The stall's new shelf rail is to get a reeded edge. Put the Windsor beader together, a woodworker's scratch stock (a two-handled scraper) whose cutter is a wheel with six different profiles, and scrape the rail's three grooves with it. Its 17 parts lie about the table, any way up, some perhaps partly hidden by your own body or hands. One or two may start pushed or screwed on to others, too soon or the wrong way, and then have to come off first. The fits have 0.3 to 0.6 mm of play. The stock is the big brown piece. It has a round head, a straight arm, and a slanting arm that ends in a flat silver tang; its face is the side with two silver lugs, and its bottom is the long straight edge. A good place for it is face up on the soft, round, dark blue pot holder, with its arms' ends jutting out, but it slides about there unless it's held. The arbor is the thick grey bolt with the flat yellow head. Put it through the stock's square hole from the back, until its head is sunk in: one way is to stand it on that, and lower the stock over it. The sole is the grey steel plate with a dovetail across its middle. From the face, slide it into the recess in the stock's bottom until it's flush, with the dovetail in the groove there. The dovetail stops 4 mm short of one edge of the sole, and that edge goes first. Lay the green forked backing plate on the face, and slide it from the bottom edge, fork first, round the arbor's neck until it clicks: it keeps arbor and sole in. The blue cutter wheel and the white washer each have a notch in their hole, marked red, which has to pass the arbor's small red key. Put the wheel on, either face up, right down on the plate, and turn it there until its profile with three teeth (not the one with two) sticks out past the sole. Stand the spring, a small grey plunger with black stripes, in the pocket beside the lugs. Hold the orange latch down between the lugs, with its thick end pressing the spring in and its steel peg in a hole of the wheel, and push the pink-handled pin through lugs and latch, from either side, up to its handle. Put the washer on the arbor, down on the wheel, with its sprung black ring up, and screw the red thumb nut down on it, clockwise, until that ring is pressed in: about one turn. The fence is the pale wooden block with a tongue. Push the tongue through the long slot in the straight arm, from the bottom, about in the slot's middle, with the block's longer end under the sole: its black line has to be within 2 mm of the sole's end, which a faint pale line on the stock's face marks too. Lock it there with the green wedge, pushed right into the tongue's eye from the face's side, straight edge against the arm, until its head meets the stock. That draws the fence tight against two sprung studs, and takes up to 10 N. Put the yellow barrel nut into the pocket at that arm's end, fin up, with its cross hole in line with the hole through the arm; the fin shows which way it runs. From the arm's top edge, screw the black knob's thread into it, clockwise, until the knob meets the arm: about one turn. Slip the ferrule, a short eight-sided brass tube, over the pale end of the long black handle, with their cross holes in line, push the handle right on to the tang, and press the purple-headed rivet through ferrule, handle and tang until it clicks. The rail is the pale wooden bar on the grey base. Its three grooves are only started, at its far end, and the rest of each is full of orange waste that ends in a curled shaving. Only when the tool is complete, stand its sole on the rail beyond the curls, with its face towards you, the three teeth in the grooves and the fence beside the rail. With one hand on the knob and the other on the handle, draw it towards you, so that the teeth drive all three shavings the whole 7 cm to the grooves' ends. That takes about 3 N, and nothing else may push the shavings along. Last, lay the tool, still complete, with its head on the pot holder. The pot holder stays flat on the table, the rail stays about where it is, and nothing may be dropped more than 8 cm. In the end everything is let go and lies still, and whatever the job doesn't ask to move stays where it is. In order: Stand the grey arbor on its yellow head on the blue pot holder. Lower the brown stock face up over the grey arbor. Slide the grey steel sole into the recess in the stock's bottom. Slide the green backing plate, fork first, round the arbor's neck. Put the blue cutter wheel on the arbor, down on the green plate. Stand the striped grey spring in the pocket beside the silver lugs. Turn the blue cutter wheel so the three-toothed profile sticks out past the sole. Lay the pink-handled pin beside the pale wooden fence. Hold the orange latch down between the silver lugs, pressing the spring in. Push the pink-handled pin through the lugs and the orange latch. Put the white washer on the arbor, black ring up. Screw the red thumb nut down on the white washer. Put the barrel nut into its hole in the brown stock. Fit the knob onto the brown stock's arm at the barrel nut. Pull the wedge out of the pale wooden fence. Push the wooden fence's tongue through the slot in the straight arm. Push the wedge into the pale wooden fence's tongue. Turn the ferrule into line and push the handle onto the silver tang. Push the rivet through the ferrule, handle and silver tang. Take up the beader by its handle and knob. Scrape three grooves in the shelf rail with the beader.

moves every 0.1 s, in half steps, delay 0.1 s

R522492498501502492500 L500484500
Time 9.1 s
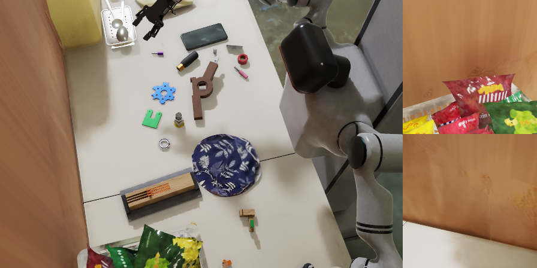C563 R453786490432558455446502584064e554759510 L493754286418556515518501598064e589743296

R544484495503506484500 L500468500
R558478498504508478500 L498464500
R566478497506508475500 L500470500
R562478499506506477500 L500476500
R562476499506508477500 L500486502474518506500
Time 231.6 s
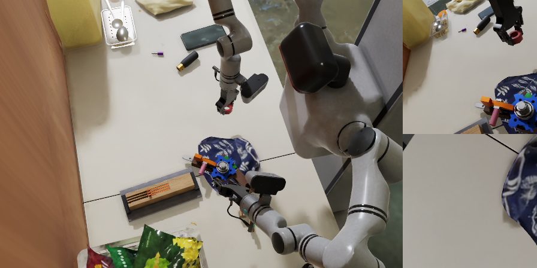C563 R522827442501600500431500428036e506711480 L516804370460564565589543513039e571708293

R490488424500502500490 L500498502523462464500
R497492452 L500500502516476475500
R499494454500502500490 L510510503505490490500
R496492440502504500490 L520522505500496498500
R496488424500504500490 L531530506502494494500
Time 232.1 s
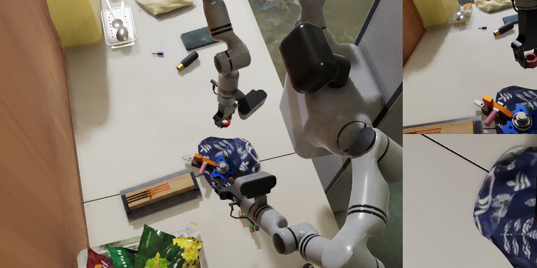C563 R520824426500600500428500431036e504710466 L518805371459564564591525534039e573710293

R500492452 L520520503502496494500
R501492454500502500490 L529528506502494496500e537542489
R498490442500504500490e508492445 L543542509502492494500e557564488
R499488426500504500490e511494437 L559556510503490490500
R500492452 L537536507502494494500
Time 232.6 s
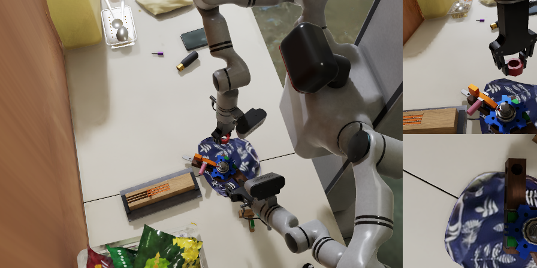C563 R518822410500600500425500434036e505710454 L527815372458566563590520539039e582722291

R503494456500502500490 L535536507502492494500
R498494450500504500490 L541544509502490494500
R499490436500504498490 L555556512503486490500
R503494464 L533534508502492494500
R504508476 L529538508503486490500
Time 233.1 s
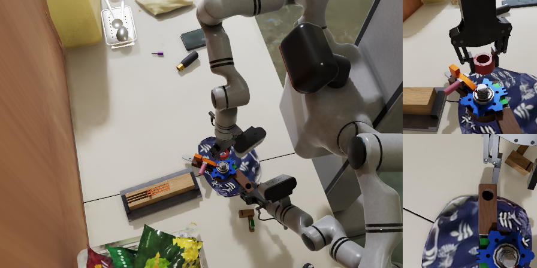C563 R518820398501600499423500436036e508712444 L537825374457567560587514547039e595734293

R501518480500502500490 L532550506505480486500
R503516482 L537550507503482486500
R503526492 L515536507503482488500
R500536498 L501532508505480488500
R502524502 L493530513503486492500
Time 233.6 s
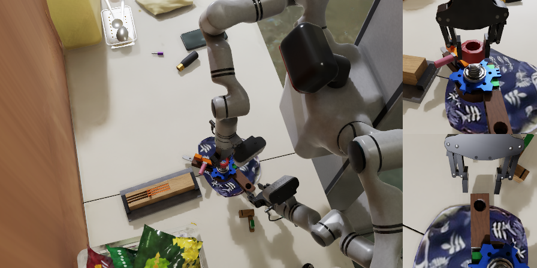C563 R518826394501600499422500437036e509715440 L541835376456571555579503561039e604744298

R502508502 L489524517502494496500
L489520517
L491514509
L493510509
L493510509
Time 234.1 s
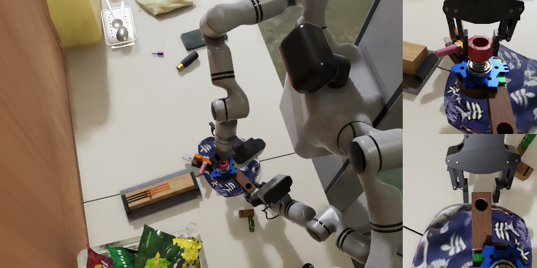C563 R518827395501600499422500437036e509717440 L539840379455571554578501563039e604750301

L493510509
L493510509
L493510509
L492508507
L496504504
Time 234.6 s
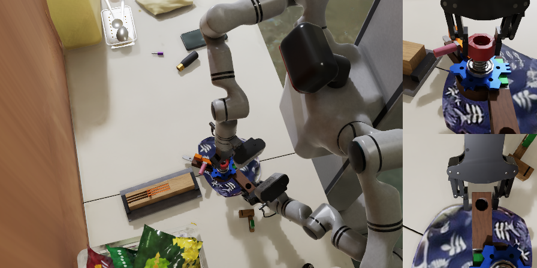C563 R518827395501600499422500437036e509717440 L538842381455571554578500563039e603753303

hold
hold
hold
hold
L500500498500498500460
L500500498500498500460
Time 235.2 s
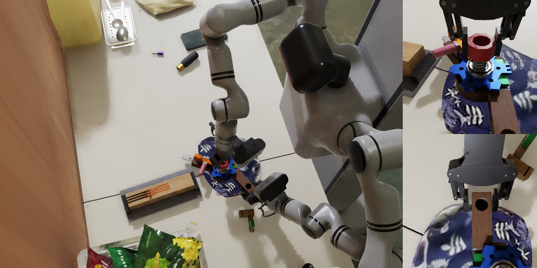C563 R518827395501600499422500437036e509717440 L538843381455571554578501563029e603753303

L500500500500500500471
L500500500500500500471
L500500500500500500471
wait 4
R500502500
R500506500
R500504500
hold
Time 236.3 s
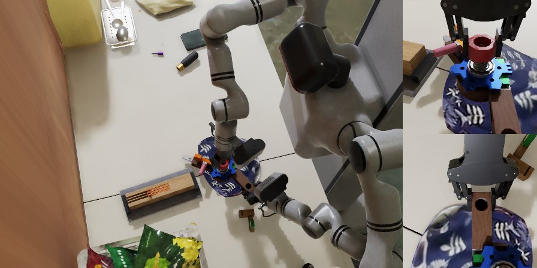C563 R518828395501600499422500437035e509718440 L538843381455571554577501563029e603753303

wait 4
R502504500
R502506500
R500508500
R498508500
R500504500
hold
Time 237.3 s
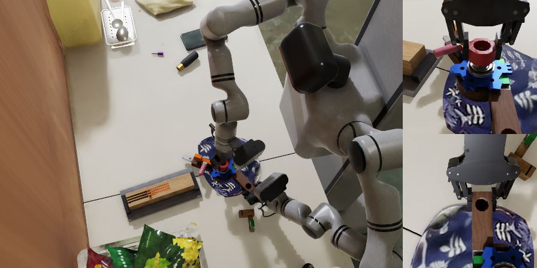C563 R518829394501600499422500437035e510719439 L538843381455571554577501563029e603753303

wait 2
R500504500
R500508500
R500510500
R500510500
R500506500
R500504500
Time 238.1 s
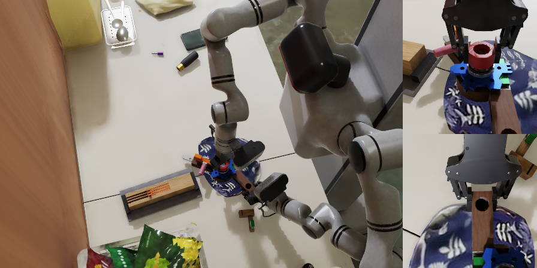C563 R518830394501600499422500437036e510719439 L538843381455571554577501563029e603753303

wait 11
R500502500502544500490
R500502500502590500490
R500504500500602500490
R500502500500600500490
R500502500500602500490
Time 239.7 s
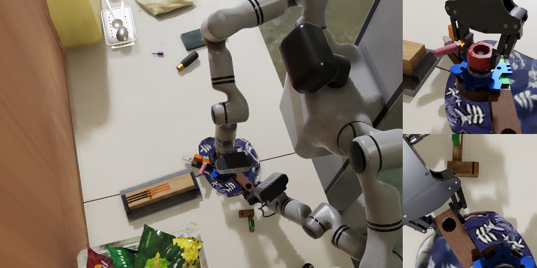C563 R518831394501600499400501506036e510719438 L538843381455571554577501563029e603753303

R498502502500602500490
R498502500500600500490
R498502500502602500490
R498502502502602500490e507484487
R498502502500602502490e505482488
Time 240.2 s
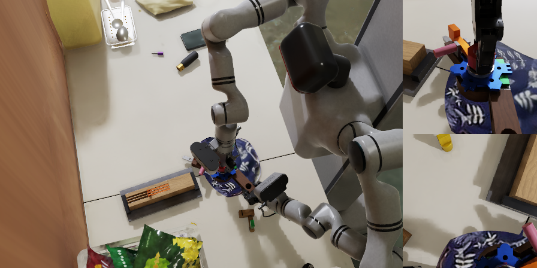C563 R518831394501600499451501587036e511717437 L538843381455571554577501563029e603753303

R498502502500602502490
R498502502500600500490
R498502502500600500490
R498502502500602500490
R498502502502602500490
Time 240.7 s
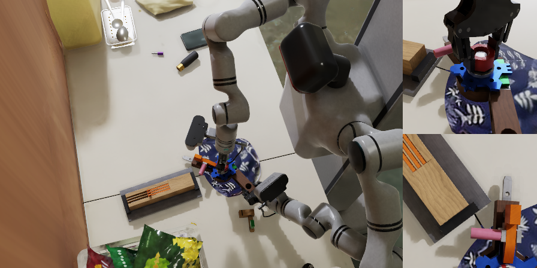C563 R518832395500600499546501589036e512714435 L538843381455571554577501563029e603753303

R498502502502602500490
R500502502502600500490
R500502502500602500490
R500502502500602500490
R500502502500600500490
